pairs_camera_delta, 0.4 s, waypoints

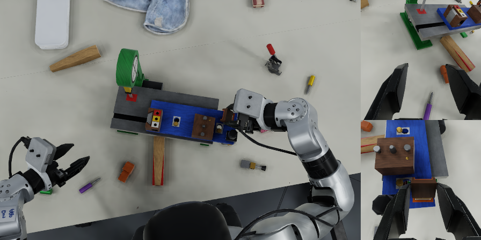R 114 -10 857, -72 1 69, 23 -94 25, 31. L -229 74 824, 61 -44 66, 78 48 -40, 48. Camera 926, 0 -26 -97

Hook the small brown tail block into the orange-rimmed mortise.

R: position x=+7 y=+1 z=+3 rotation rx=+3.2 ry=-12.9 rz=+3.9 grip=-31 | L: position x=+0 y=+0 z=+0 rotation rx=+0.0 ry=-0.1 rz=-0.1 grip=+1
